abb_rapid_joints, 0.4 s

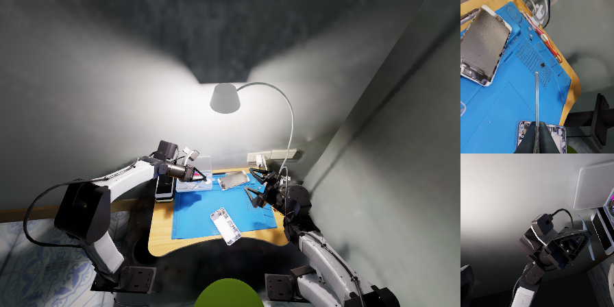R joints 16 61 26 30 -34 100, 302 -129 242, 65 76 -8, -22 8 -97, 98. L joints -17 104 70 -23 55 -5, 358 61 152, 7 -88 -48, -52 -44 74, 2. Camera -57 -52 844, 62 0 -78, 4 -100 3
T_ROB_R: MoveAbsJ [15.8,61.1,25.7,29.8,-33.5,99.6], vmax, fine, tool0;
T_ROB_R: g_MoveTo 97.8;
T_ROB_L: MoveAbsJ [-16.7,103.8,70.0,-22.7,55.1,-5.5], vmax, fine, tool0;
T_ROB_L: g_MoveTo 1.9;

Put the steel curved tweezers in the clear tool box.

T_ROB_R: MoveAbsJ [15.3,60.4,27.2,28.5,-35.7,100.7], vmax, fine, tool0;
T_ROB_R: g_MoveTo 98.2;
T_ROB_L: MoveAbsJ [-16.5,107.1,76.8,-37.5,46.1,22.1], vmax, fine, tool0;
T_ROB_L: g_MoveTo 0.0;
